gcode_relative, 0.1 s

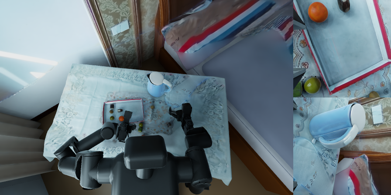R 365 -222 220, 82 13 -55, 15 -99 -1, 107. L 270 122 62, 38 -9 -92, -26 -97 -1, 66. Camera 64 -15 1219, 34 0 -94, -2 -100 -1

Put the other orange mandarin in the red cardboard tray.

T2 G91 G1 X-11.5 Y-9.5 Z-0.6 A-0.3 B0.3 C-2.8 S66.4
